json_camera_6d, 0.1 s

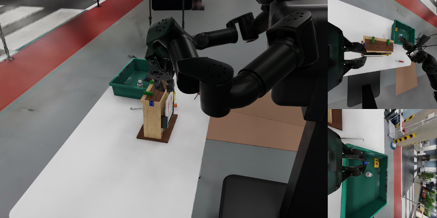R -89 -156 1616, -74 44 51, 25 -52 82, 13. L 6 -72 1202, 12 47 88, 97 12 -19, 11. Camera 837, 0 -84 -54
{"right": {"position": [-0.089, -0.156, 1.616], "rotation": [-0.620, -0.733, -0.279, 0.250, -0.522, 0.816], "gripper": 0.013}, "left": {"position": [0.006, -0.072, 1.202], "rotation": [0.191, -0.877, 0.441, 0.975, 0.116, -0.191], "gripper": 0.011}}

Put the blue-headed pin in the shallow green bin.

{"right": {"position": [-0.093, -0.156, 1.614], "rotation": [-0.619, -0.734, -0.279, 0.247, -0.519, 0.818], "gripper": 0.000}, "left": {"position": [0.006, -0.072, 1.202], "rotation": [0.192, -0.877, 0.441, 0.974, 0.116, -0.192], "gripper": 0.012}}
